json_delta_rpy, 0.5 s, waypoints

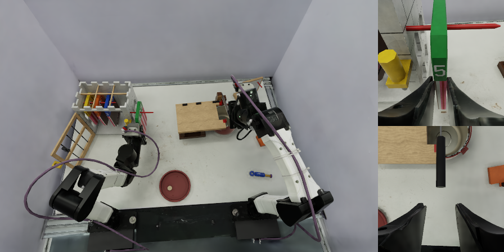R 304 -234 294, 64 2 -77, 4 -100 0, 37. L 381 185 159, 100 -7 2, -7 -100 -1, 14. Camera -99 -21 995, 49 -3 -87, -7 -100 -1

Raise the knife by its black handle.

{"right": {"position": {"x": 0.0, "y": -0.1, "z": 0.0}, "grip": 0.44}, "left": {"position": {"x": -3.8, "y": 3.0, "z": 0.3}, "rotation": {"roll": 0.0, "pitch": 0.5, "yaw": 0.2}, "grip": 0.00}}
